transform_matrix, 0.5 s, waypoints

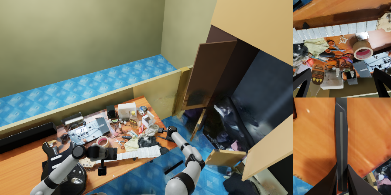R 522 -256 15, -2 1 -100, 92 -38 -2, 13. L 308 187 259, 31 0 -95, 0 100 1, 89. Camera -72 -32 1179, 68 -3 -73, -3 -100 1
right matrix: 0.385 0.923 -0.021 0.522 0.923 -0.384 0.011 -0.256 0.002 -0.024 -1.000 0.015; gripper: 0.013
left matrix: -0.950 0.001 0.314 0.308 0.003 1.000 0.005 0.187 -0.314 0.005 -0.950 0.259; gripper: 0.089

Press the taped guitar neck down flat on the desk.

right matrix: 0.382 0.924 -0.014 0.524 0.924 -0.382 0.007 -0.256 0.001 -0.016 -1.000 0.015; gripper: 0.029
